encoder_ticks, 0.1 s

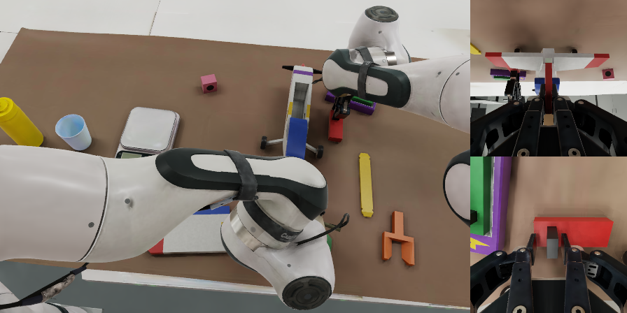R joints 12 26 0 -101 1 128 108, 639 -250 39, 0 1 -100, -100 8 0, 34. L joints -34 6 -41 -125 77 124 61, 349 -106 154, 81 -4 -59, 5 100 1, 9. Camera -4 8 856, 49 3 -87, 9 -100 2
2188,2344,2053,899,2056,3502,3274,34,1664,2118,1576,622,2922,3459,2739,9

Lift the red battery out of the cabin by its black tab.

2186,2331,2053,901,2056,3486,3273,34,1664,2118,1576,622,2922,3459,2740,0
